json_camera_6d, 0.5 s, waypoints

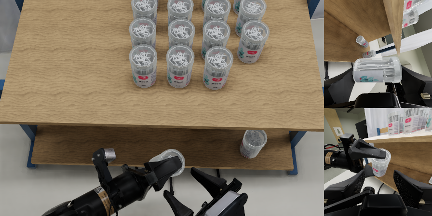R 42 150 783, -69 -57 45, 73 -52 45, 67. L 5 117 805, 81 -37 46, 38 -27 -89, 82. Camera 989, 0 -46 -89
{"right": {"position": [0.042, 0.150, 0.783], "rotation": [0.026, -0.634, -0.773, 0.726, -0.520, 0.451], "gripper": 0.067}, "left": {"position": [0.005, 0.117, 0.805], "rotation": [-0.454, -0.887, 0.080, 0.376, -0.273, -0.885], "gripper": 0.082}}

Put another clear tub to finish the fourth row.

{"right": {"position": [0.001, 0.115, 0.810], "rotation": [0.026, -0.629, -0.777, 0.722, -0.525, 0.450], "gripper": 0.067}, "left": {"position": [0.005, 0.114, 0.800], "rotation": [-0.457, -0.886, 0.077, 0.367, -0.267, -0.891], "gripper": 0.041}}
